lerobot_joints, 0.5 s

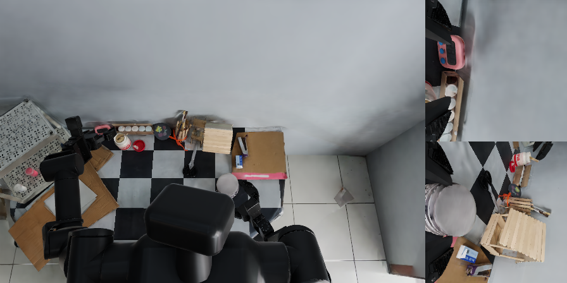R joints 30 -22 19 -91 -3 -17 9, 279 -101 47, 75 53 -39, 57 -82 0, 81. L joints -9 32 8 -79 32 45 -16, 525 440 86, 70 -13 -70, 3 -97 22, 82. Camera 41 -38 1322, 33 1 -95, 0 -100 -1
{"right_j1.pos": 30.4, "right_j2.pos": -21.6, "right_j3.pos": 19.4, "right_j4.pos": -91.1, "right_j5.pos": -2.8, "right_j6.pos": -17.4, "right_j7.pos": 8.9, "right_grip.pos": 98, "left_j1.pos": -8.6, "left_j2.pos": 31.7, "left_j3.pos": 8.4, "left_j4.pos": -78.6, "left_j5.pos": 31.8, "left_j6.pos": 44.7, "left_j7.pos": -16.4, "left_grip.pos": 100}

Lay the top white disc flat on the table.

{"right_j1.pos": 33.9, "right_j2.pos": -22.5, "right_j3.pos": 19.4, "right_j4.pos": -99.8, "right_j5.pos": -2.0, "right_j6.pos": -12.1, "right_j7.pos": 7.3, "right_grip.pos": 96, "left_j1.pos": -8.6, "left_j2.pos": 31.7, "left_j3.pos": 8.4, "left_j4.pos": -78.6, "left_j5.pos": 31.8, "left_j6.pos": 44.7, "left_j7.pos": -16.4, "left_grip.pos": 100}
